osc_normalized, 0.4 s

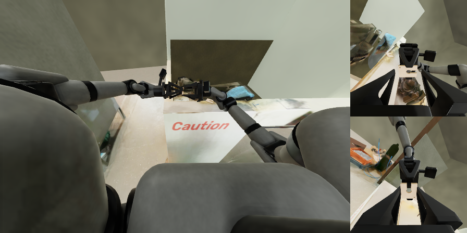R 508 9 109, -2 100 0, 70 1 71, 34. L 511 27 109, 1 -100 1, -70 0 71, 62. Base. Camera 63 59 388, 69 -1 -73, 0 -100 1

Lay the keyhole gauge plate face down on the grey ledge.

[0.009, 0.011, -0.018, -0.119, 0.080, -0.065, 0.40, -0.002, 0.268, 0.013, -0.007, 0.002, 0.006, -0.40, 0.000, 0.000, 0.002]
